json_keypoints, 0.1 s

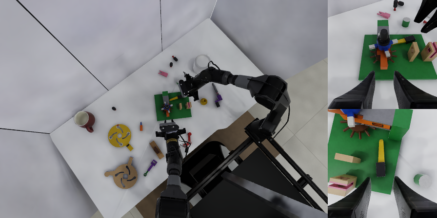R 387 -125 76, 16 37 -91, 94 -33 3, 33. L 313 46 98, 66 -42 -62, -54 -84 1, 28. Camera 240 140 1022, 15 -12 -98, -63 -78 0
{"right": {"points": [367.9, -169.5, 186.2, 362.0, -116.2, 75.7, 412.0, -133.8, 77.2]}, "left": {"points": [234.3, 97.0, 173.0, 300.6, 26.3, 98.4, 326.1, 66.4, 98.2]}}

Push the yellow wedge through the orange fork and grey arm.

{"right": {"points": [370.4, -170.5, 181.3, 360.0, -116.8, 71.3, 410.1, -132.4, 71.5]}, "left": {"points": [234.0, 96.8, 172.9, 300.3, 25.8, 98.4, 326.0, 66.3, 98.1]}}
